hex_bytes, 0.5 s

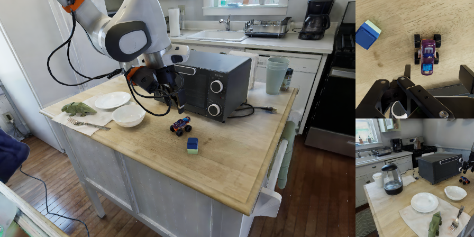R -31 334 600, 17 98 13, -59 0 80, 70. Camera 442, -3 53 85, 100 6 0

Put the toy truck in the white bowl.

7D97E5A5B80A8167C9362
